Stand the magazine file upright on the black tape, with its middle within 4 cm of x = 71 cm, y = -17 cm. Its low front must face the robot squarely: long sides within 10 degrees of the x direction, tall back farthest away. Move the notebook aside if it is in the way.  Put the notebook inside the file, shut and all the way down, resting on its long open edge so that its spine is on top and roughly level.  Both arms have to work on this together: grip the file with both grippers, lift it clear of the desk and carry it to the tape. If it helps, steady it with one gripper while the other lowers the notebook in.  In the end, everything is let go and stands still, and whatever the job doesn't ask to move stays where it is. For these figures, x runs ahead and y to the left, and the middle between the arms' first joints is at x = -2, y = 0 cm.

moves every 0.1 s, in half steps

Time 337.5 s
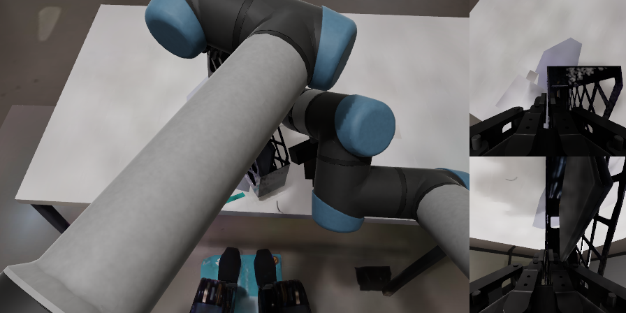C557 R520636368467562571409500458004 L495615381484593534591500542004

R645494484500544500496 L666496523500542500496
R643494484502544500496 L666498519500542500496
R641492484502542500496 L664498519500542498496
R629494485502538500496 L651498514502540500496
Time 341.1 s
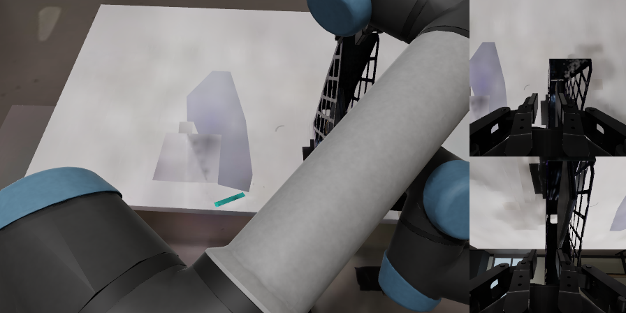C557 R568632344507562578400500509026 L553604378503593537600500491026

R502494500 L498496500
R502494500
R502494500
R500494500
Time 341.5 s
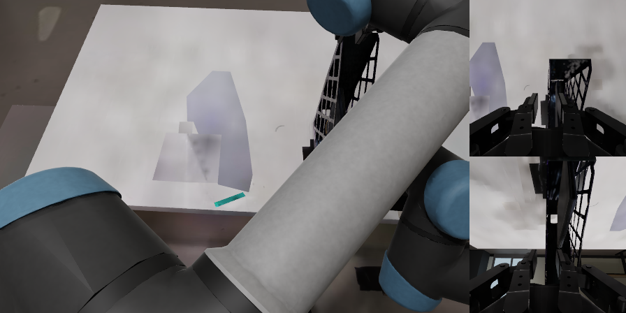C557 R568631344507562578400500509026 L553604378503593537600500491026

hold
hold
hold
hold
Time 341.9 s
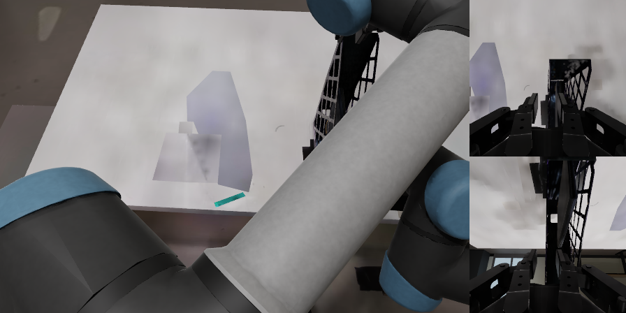C557 R568631344507562578400500509026 L553604378503593537600500491026

hold
hold
hold
hold
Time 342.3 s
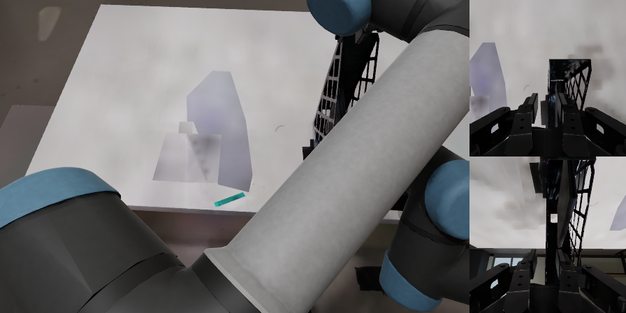C557 R568631344507562578400500509026 L553604378503593537600500491026

hold
hold
hold
hold
